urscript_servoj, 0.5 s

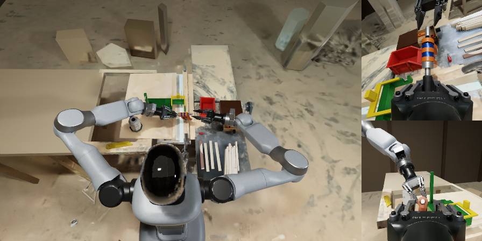R joints -148 -16 93 100 82 13 -47, 477 -147 211, 29 94 -14, 95 -30 0, 39. L joints 130 50 -75 -99 -67 -6 25, 512 -37 139, 18 -78 -60, -93 7 -37, 21. Camera -161 -40 1215, 51 -2 -86, -2 -100 2
servoj([-2.5805, -0.2734, 1.6223, 1.7399, 1.4241, 0.2313, -0.8290]) # right
rq_move(157) # right
servoj([2.2659, 0.8771, -1.3071, -1.7249, -1.1753, -0.0977, 0.4441]) # left
rq_move(203) # left

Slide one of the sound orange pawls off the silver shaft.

servoj([-2.6217, -0.3495, 1.6112, 1.7441, 1.4181, 0.2705, -0.7492]) # right
rq_move(226) # right
rq_move(255) # left
